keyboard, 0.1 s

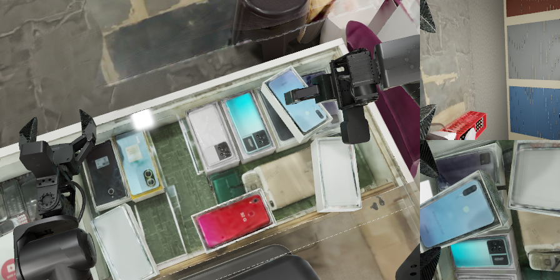R 236 977 388, -20 96 19, -96 -15 -22, 95. L -337 895 333, -18 29 94, 98 0 19, 95. Camera 1052, 0 96 28, 100 0 0

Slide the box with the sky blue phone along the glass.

R> f2 s1 i1 q4 l1
